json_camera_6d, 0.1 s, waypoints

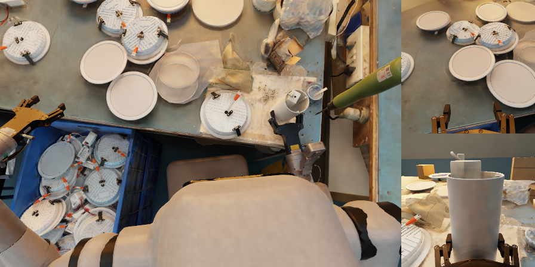R 274 -66 740, -18 -97 17, 98 -18 3, 70. L -415 -78 614, 23 -67 71, 96 28 -4, 70. Camera 778, 0 -18 -98
{"right": {"position": [0.274, -0.066, 0.740], "rotation": [0.003, -0.173, -0.985, 0.983, -0.179, 0.034], "gripper": 0.070}, "left": {"position": [-0.415, -0.078, 0.614], "rotation": [0.172, -0.690, -0.703, 0.958, 0.285, -0.045], "gripper": 0.070}}

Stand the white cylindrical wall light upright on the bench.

{"right": {"position": [0.271, -0.071, 0.722], "rotation": [0.003, -0.175, -0.985, 0.983, -0.181, 0.035], "gripper": 0.059}, "left": {"position": [-0.398, -0.081, 0.616], "rotation": [0.172, -0.690, -0.703, 0.958, 0.285, -0.045], "gripper": 0.070}}
